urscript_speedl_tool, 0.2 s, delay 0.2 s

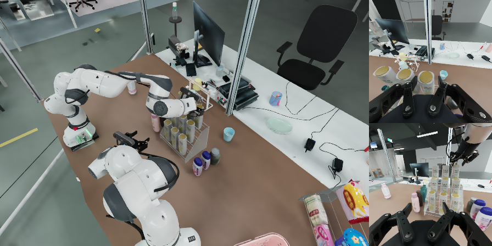R -236 975 750, 53 23 82, 84 0 -54, 88. L 84 872 872, 54 59 60, 74 0 -67, 63. Camera 1262, 0 76 65, 100 0 0

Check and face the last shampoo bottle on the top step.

speedl(in_tool([0.000, 0.000, 0.000, 0.00, 0.00, 0.00]), a=5) # right
rq_move(0) # right
speedl(in_tool([0.032, 0.002, -0.114, -0.02, 0.00, -0.01]), a=5) # left
rq_move(1) # left
